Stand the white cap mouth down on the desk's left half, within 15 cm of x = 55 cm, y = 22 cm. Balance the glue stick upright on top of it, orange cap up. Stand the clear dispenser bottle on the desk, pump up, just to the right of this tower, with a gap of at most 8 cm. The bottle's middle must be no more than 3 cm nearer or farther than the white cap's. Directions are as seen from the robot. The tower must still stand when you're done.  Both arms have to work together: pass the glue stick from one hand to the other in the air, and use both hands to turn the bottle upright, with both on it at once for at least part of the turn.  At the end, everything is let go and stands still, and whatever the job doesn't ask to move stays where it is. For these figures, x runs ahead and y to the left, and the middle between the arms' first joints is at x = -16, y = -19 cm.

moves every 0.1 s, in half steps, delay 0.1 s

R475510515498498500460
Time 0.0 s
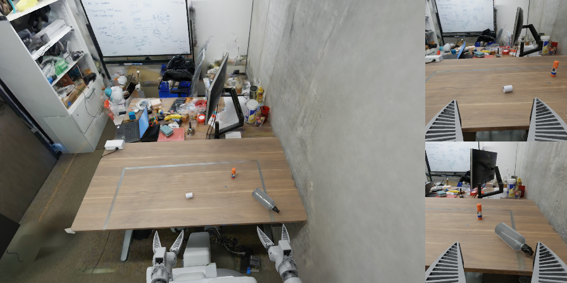C547 R567767355493538592600497509118e558716194 L440767349497536593600501502118e446713186

R452518527496494500460
R442518537498492498474
R442516539498492498500
R442520539498494498500
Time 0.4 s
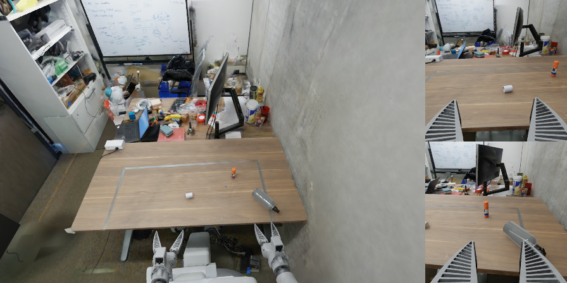C547 R558771359489540591599498513074e560723198 L440767349497536593600501502118e446713186

R444520539498494498500
R444520539498494498500
R444520539496494498500
R444518539496492498500
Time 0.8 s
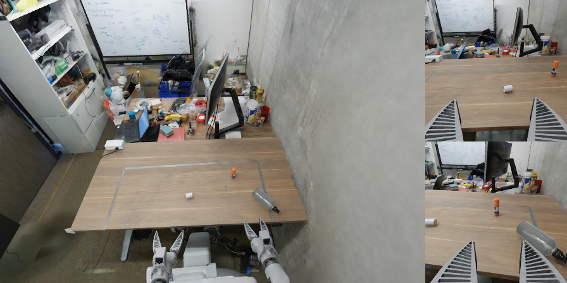C547 R546776366485543589598497517074e561734205 L440767349497536593600501502118e446713186

R444518541498492498500
R444518541498494498500
R446520541498494498500
R448518541498494498500
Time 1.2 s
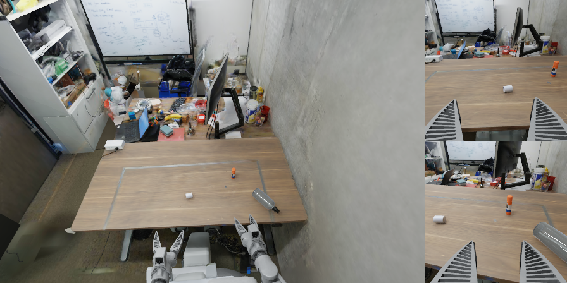C547 R533780373481546587597497523074e560744215 L440767349497536593600501502118e446713186

R446518539498494498500
R444518539498494498500
R446520541498494498500
R446520541498494498500
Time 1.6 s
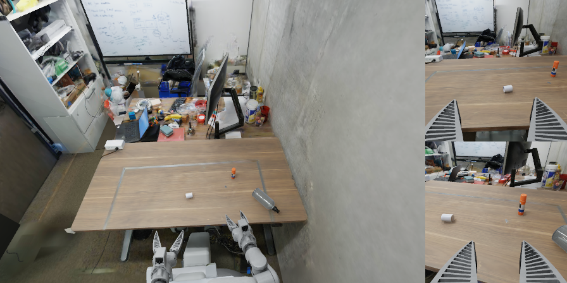C547 R522785379477548585596497528074e557752226 L440767349497536593600501502118e446713186

R446518541498494500500
R444518541498494500500
R442518539496494498500
R444518539496494498500
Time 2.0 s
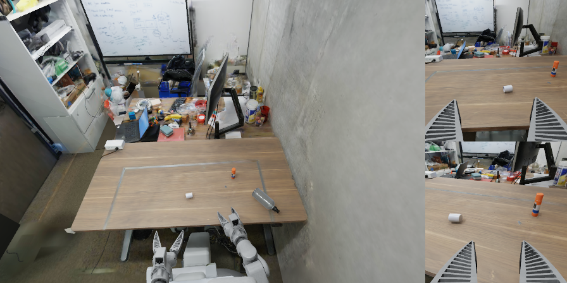C547 R510790386473550582595498533074e553756236 L440767349497536593600501502118e446713186

R444516541498494498500
R442518541498492500500
R444518541498494500500
R438518539498492500500
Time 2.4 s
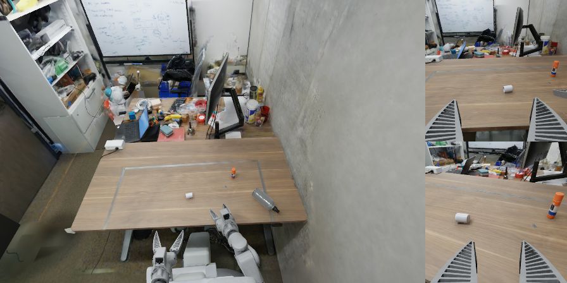C547 R499794394470552580593497537074e548759247 L440767349497536593600501502118e446713186

R436518537498492500500
R436516539498492500500
R432514538498492502500
R434512538498492502500
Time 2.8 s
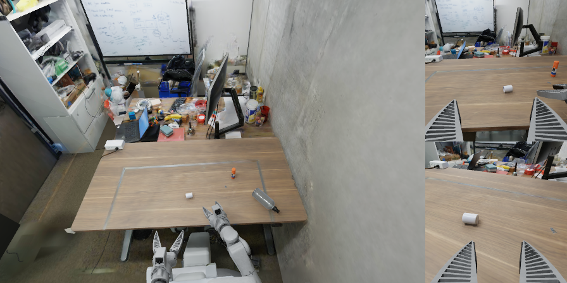C547 R487800400466554577591498542074e543760257 L440767349497536593600501502118e446713186

R432512538498492502500
R432512538500492502500
R432512538500492500500e487496561
R438510535498492500500e491496562
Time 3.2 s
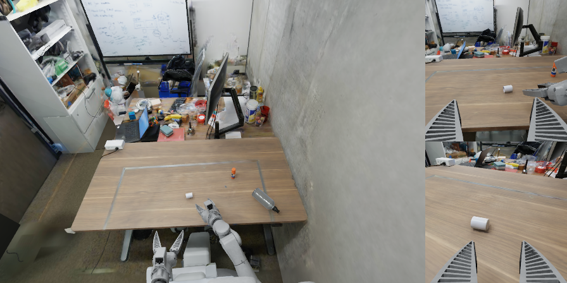C547 R475804407462556574589499546074e539759267 L440767349497536593600501502118e446713186

R454506536500494500500
R460504530
R473500517500498500500
R477498513500496500500e505498526
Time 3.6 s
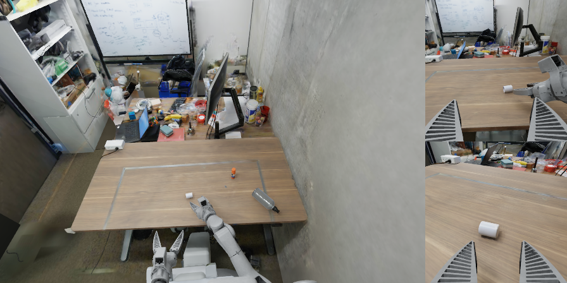C547 R466807412460557572587499549074e537758276 L440767349497536593600501502118e446713186

R477502511e508500529
R485504515
R485500513500498500500
R485498509
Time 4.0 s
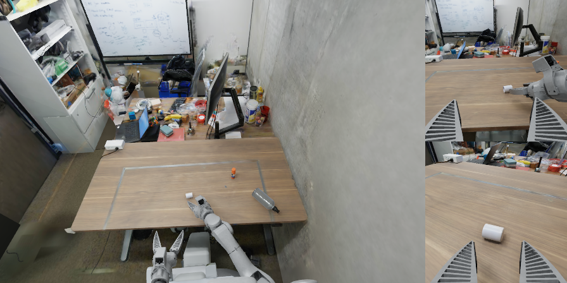C547 R463808414459557571586499551074e537757280 L440767349497536593600501502118e446713186

R484498507
R484500507
R484498507500498502500e511500521
R486498507e515502523
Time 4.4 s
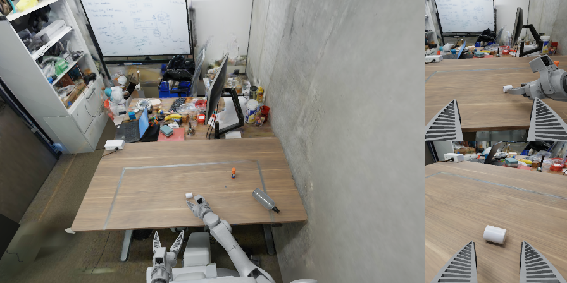C547 R460809415458558570586500551074e536756282 L440767349497536593600501502118e446713186

R499498512
R500496506
R498496502
R498496502
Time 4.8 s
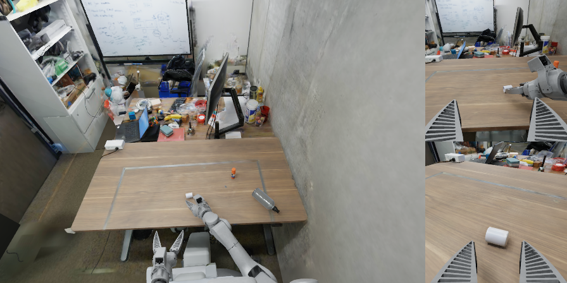C547 R459809416458557570586499552074e538757285 L440767349497536593600501502118e446713186

R496496502
R496496502
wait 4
R489516521500494500500 L504502508498506502460
R478534541500488500500 L505504516496510502460
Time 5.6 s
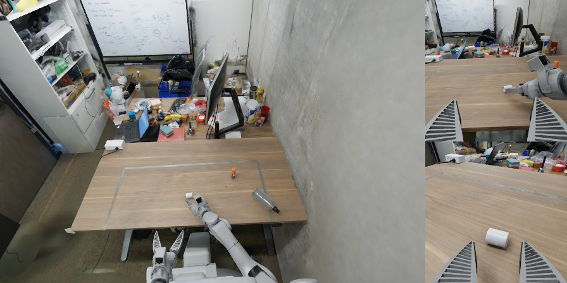C547 R459809417457557570585500552074e537756286 L440767349498536593600502502109e445713187

R477534547500492500500 L509502523496514502460
R480526543 L511500525496514502479
R480514529 L511500525496514502488
R487508521e498488530 L511500525496514502500
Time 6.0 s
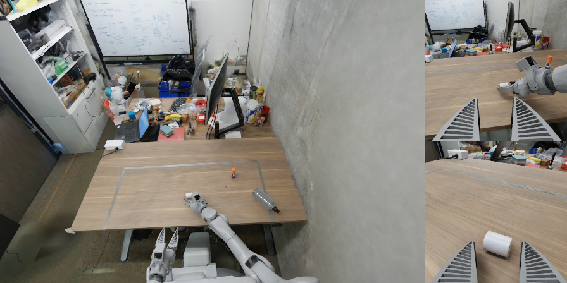C547 R454816424455558568583499556074e536753295 L440768353505540592600503493054e440719190

R491506514e505492524 L511502525496514502500
R501506516 L511502525496514502500
R501502510500500498468 L511502523496514502500
R500500504500500500468 L511502523496514502500e450528537
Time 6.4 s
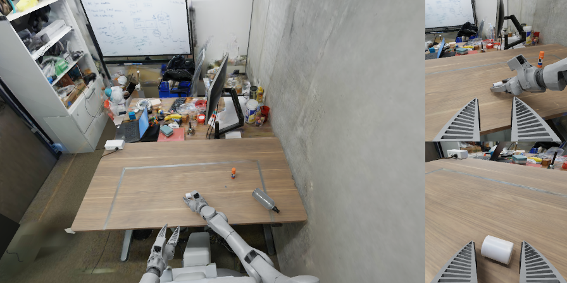C547 R453818427454557568583500556065e536751299 L442769357513543590599505484054e433726196

R498500500500500500485 L509504523496514502500e448526539
R500502498500500500491 L509506523496514504500
R500474498500498500491e516506505 L509506523496514502500
R500448498500498500491e520508505 L509504523496516502500
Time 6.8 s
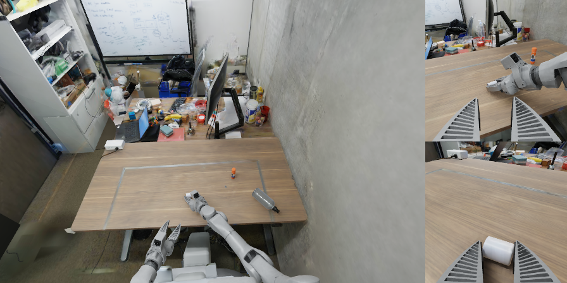C547 R452817427454557568583500556051e536751299 L444770361520546587597506475054e425731203

R508448498508492494490 L507504522496514502500
R509460490513484491490 L509506523496514502500
R513478485517476487490 L509506523496514502500
R515490481519472483490 L507506524496514502500
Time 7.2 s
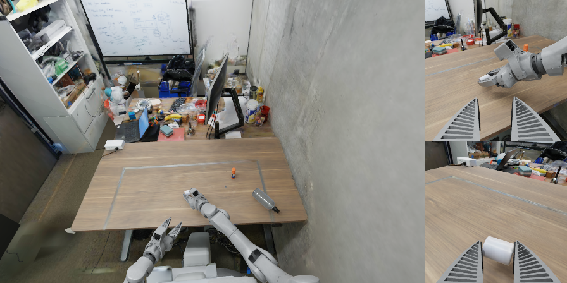C547 R452807425450554567578494563051e542753300 L445771365528549583593506465054e417734211

R519490485521472483490 L507506522496514502500
R517482489523472485490 L505506522498514502500
R517482491525472485490 L505506522498514502500
R517482489525472485490 L507502522498516502500e458492544
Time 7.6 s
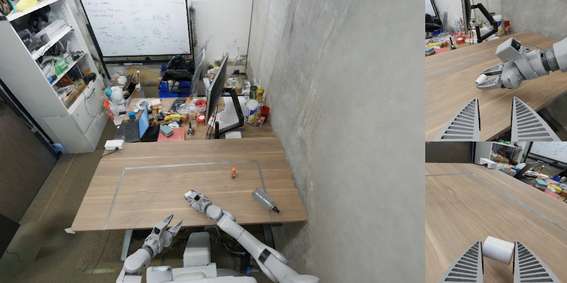C547 R453804421442551564562476575051e555756301 L446773369535551578590506456054e409736220

R517482489525474485490 L507502524498516502500
R515482489525474485490 L507504524498514502500
R513484487527474487490 L509504523498514502500
R513484487529474488490 L509502523498516502500
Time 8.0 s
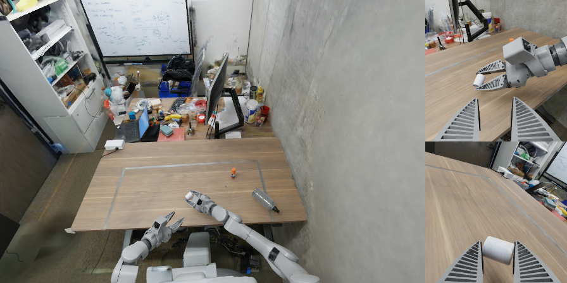C547 R455801417435546560544458580051e567756302 L447775373542554573585506447054e402734228

R513486485529474488490 L509502525500516500500
R513484487529474488490 L509502525500516500500
R511486485529474488490 L509504523498514500500
R511486485529476488490 L507504522498514502500
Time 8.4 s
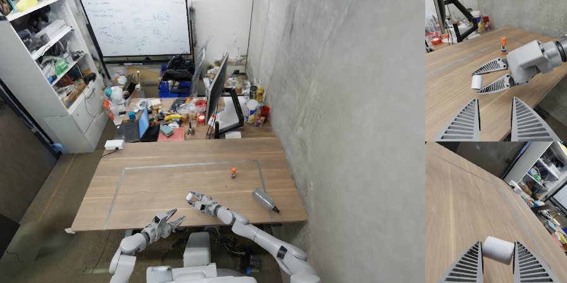C547 R456799413427540556525440576051e577755304 L449777377549555568579505439054e397732236

R513490485529476488490 L507504524500516502500
R513490485531476490490 L507504524500516500500
R513490487533478490490 L505504524500514500500
R511490487533480490490 L505502524500514500500
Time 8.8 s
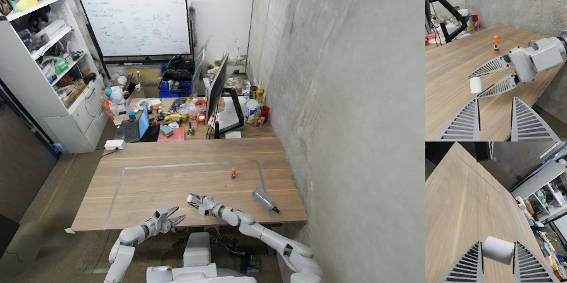C547 R457796409421534551508424564051e584752306 L451779381556556561572504431054e392730245

R511490485530480492490 L505502524500514500500
R511490485530478492490 L505502526500514500500
R511492485532478492490 L505504526502516500500
R511490487534480492490 L503502526502516502500
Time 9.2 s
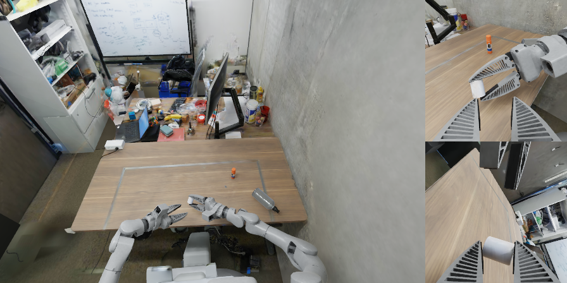C547 R459795405415528545495412546051e588750307 L452781385562557554564503424054e390728254

R511492485534482494490 L501502526502514502500
R511494485534482494490e504496504 L500502528502514500500
R509496484530484494490 L499502526502512500500
R507496488526488495490 L497498524502510502500
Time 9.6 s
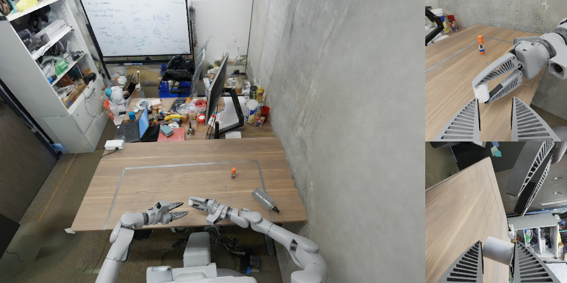C547 R460793402411522540486403522051e590748309 L454783389568556547556502417054e388726263

R507498488522490497490 L499500520502508502500
R506500494512494499490 L499498514
R504500496510494497490 L499498510500506500500e495484520
R502500494514492497490 L502502508500508500500e493482526
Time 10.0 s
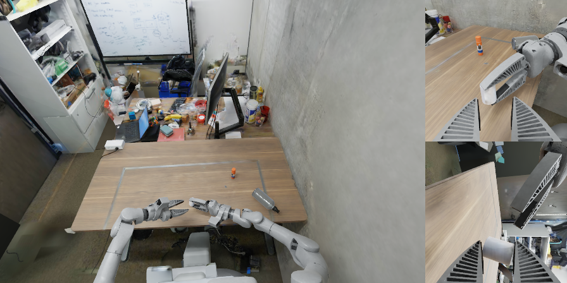C547 R461792400409518537484402509051e590748309 L454784391569557544552503415054e388725269

R504498492516492497490 L497496514502506500500
R504500492516492497490 L501496512502506500500
R504500494512494497490 L503498510
R502500498506496498490 L500498508
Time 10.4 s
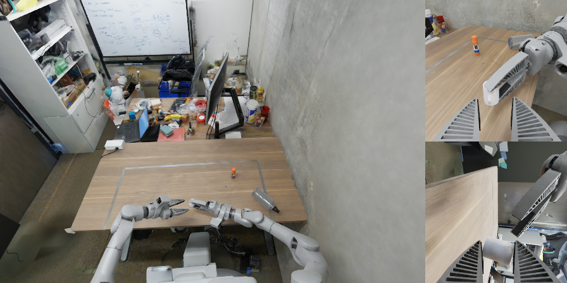C547 R462792398407516534483402498051e591747311 L454785393571557541548502413054e387723273

Le496488508
Le496488506
L496498502
L500496502
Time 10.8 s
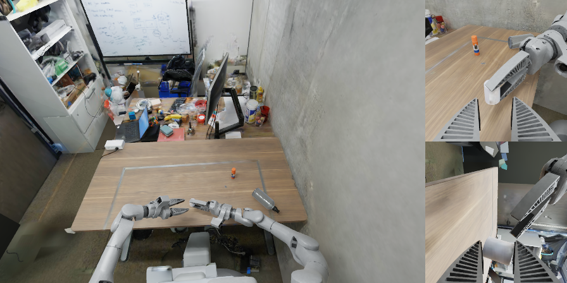C547 R462792398407515533483402497051e590747311 L454785393571557541548503412054e387722274

L500496502
hold
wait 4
L519512519500502498500
L538524536502502498500
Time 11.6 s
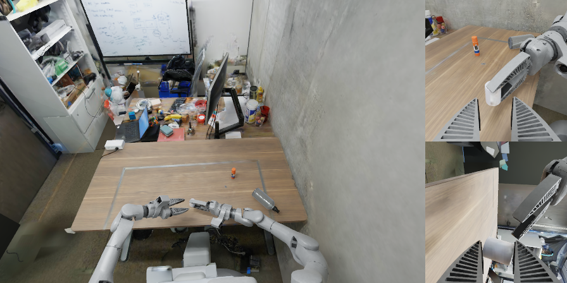C547 R462792398407516533482402496051e590747311 L455785394572557541548503412054e387722274

L544524538
L540522532
L529520522
L519514515
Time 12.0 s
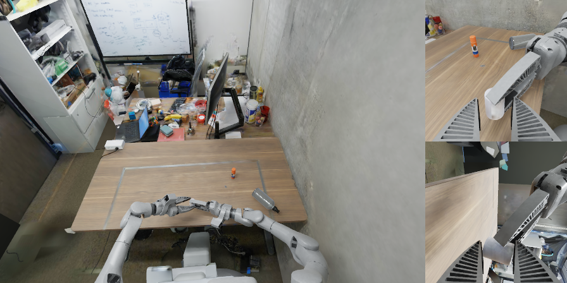C547 R462792398407516533482402496051e590747311 L463790400572556541547503412054e390726280

L510508509502500502474
L504504502500502502474
L502502500500502500489
L498502502500500500495
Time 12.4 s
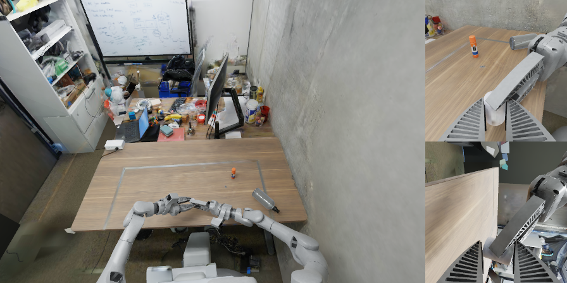C547 R462792398407516533482402496051e590747311 L465792401573556541547503412033e392727282

L498502500500500502495
L498502500500500502495
R500500498500500500520 L498502500500500502505
R500502498500500500520
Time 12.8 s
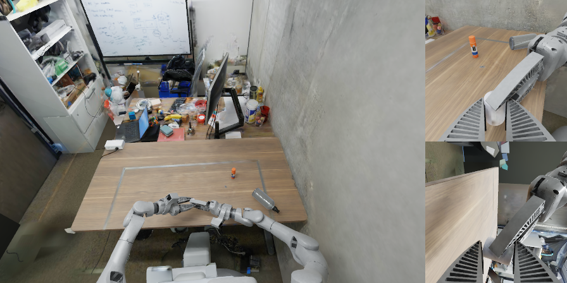C547 R462792398407516533482402496053e590747311 L465792401573556540547503412033e392727282

R500502498500500500515
hold
hold
hold
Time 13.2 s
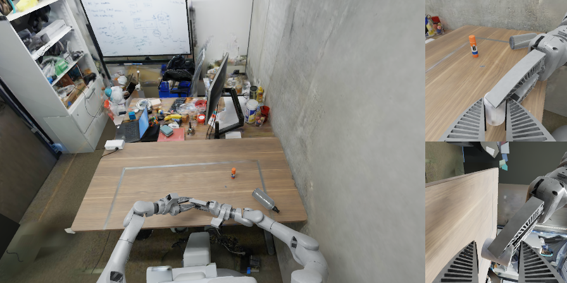C547 R462792398407515533482402496069e591746311 L465792401572556540547504412033e392727282

hold
R527498491
R553494483
R565492489494504502483 L477502513502486498500
R562492497490506503483 L453504523502474498500
R555496513482512505492 L449514517498470498500e494506462
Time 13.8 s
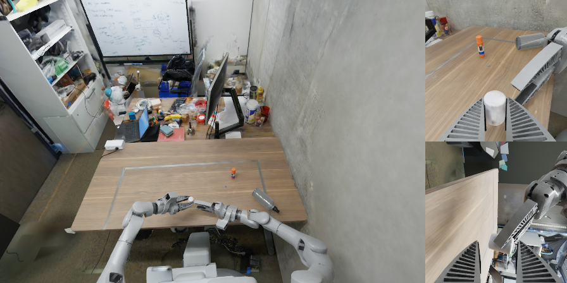C547 R471791396407516533483401498055e598745308 L461791404569555547553506415033e391728280

R551500529474516507500 L449518517498468496500
R546502535470518508500 L447520517500468496500
R546504539470518508500 L449526515500470494500
R546504541468518508500 L451528515500470494500
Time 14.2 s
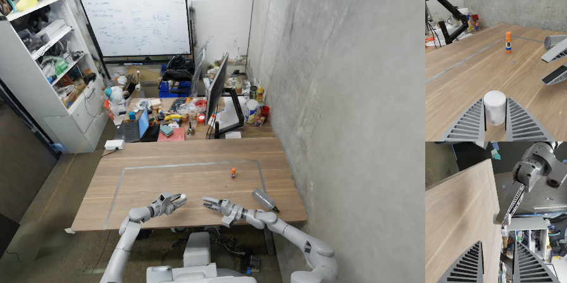C547 R481790401410518541489402518050e602744305 L448793410557554562571506430033e391730273

R546504543467520510500 L449528519502470494500
R546504543469520510500e505506486 L453530517502470492500
R546508541469520510500 L453532519502470492500
R546512539469522512500 L453536519505472490500
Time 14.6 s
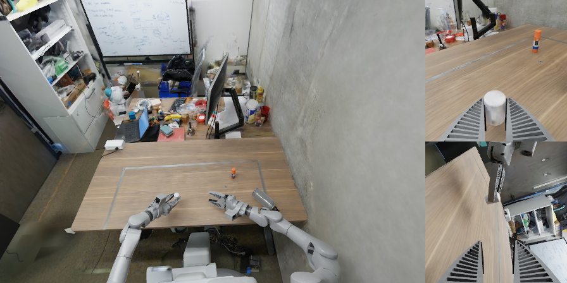C547 R489790410415521548500408540050e604744303 L436797415544551574585506447033e395736268

R546512543469522512500 L453536519507472490500
R546510543469522514500 L453536521506472492500
R548508543471522514500 L453538521506474492500
R548512543471522514500 L451538521506474492500
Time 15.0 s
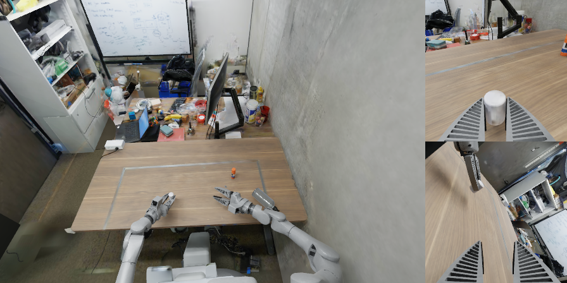C547 R498791417420523555516420557050e605744301 L426804420530546584594503465033e400743265

R548512545471522514500 L451538523508474492500
R548512545473524515500 L473520517506484494500
R546512543473524517500 L496506506
R542514538473522519500 L502496502
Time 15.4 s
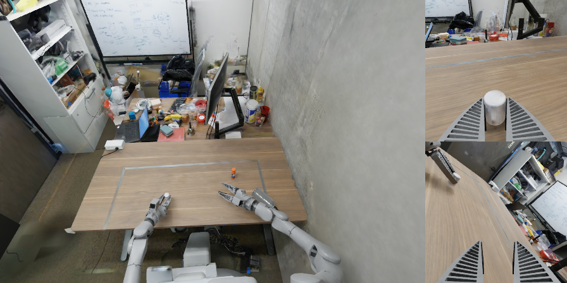C547 R507793426427526563534434567050e605745301 L418810423520542589598500478033e405747265

R544514540475522519500 L502496502
R544514540475524519500 L502496502
R544514540475524519500 L502496502
R542516538475524521500e480514497
